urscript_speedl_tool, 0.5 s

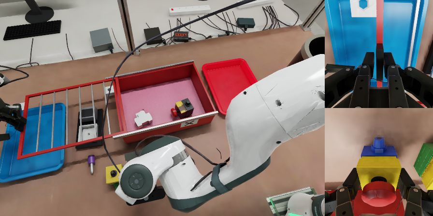R -78 739 138, -6 97 25, -98 0 -21, 63. L -580 641 292, 0 100 0, 97 0 25, 17. Camera 790, -1 88 48, 100 1 0

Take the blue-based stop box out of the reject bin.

speedl(in_tool([0.001, -0.001, 0.002, 0.00, 0.00, -0.01]), a=5) # right
rq_move(0) # right
speedl(in_tool([0.000, 0.000, 0.000, 0.00, 0.00, 0.00]), a=5) # left
rq_move(205) # left
